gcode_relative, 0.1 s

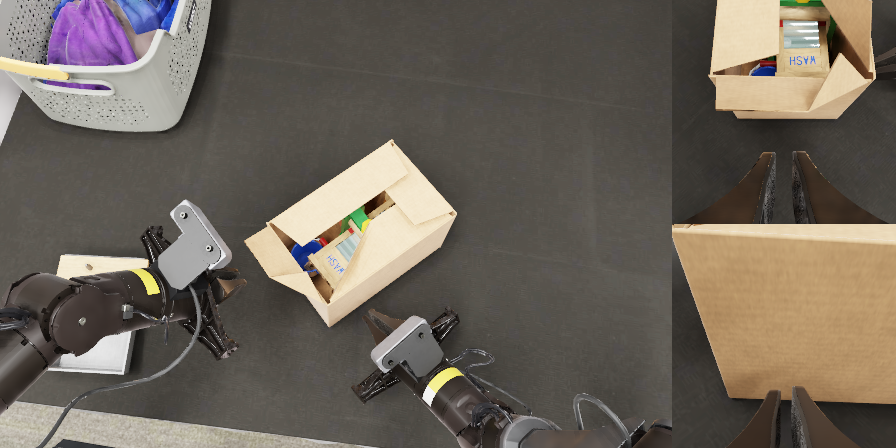R 257 -43 65, 61 62 -49, 72 -70 0, 5. L 255 130 194, 40 -45 -80, -74 -68 2, 8. Camera 85 -12 854, 36 4 -93, 12 -99 0

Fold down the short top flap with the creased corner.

T1 G91 G1 X2.8 Y-5.7 Z1.9 A-1.1 B0.1 C-0.9 S15.7
T2 G91 G1 X2.4 Y-0.9 Z-7.3 A-0.3 B-0.4 C-0.1 S0.0
